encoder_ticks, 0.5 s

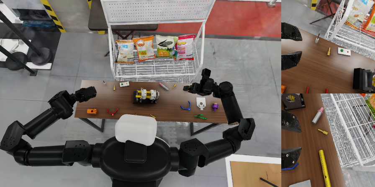R joints -52 -65 49 -81 -140 63 -47, 479 -335 150, 25 28 -93, -18 -93 -32, 37. L joints -84 95 -96 -134 37 41 -19, 425 336 188, 52 -21 -83, -83 -37 -42, 25. Camera 4 -26 1327, 35 2 -94, 5 -100 -1
1454,1304,2603,1128,460,2764,1508,37,1095,3127,955,523,2469,2519,1831,25

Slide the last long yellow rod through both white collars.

1484,1308,2620,1170,268,2591,1383,36,1095,3128,956,522,2469,2519,1830,26
